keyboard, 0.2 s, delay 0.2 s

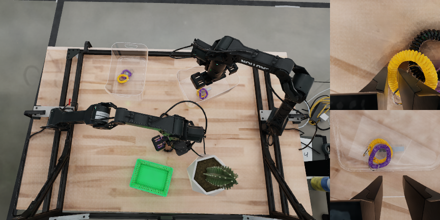R 209 852 385, 2 100 -2, 90 -1 43, 21. L 55 967 159, 4 100 0, -91 4 -41, 9. Camera 981, 1 96 29, 100 -1 0

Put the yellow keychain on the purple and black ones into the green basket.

L> a1 r28 l2 x9
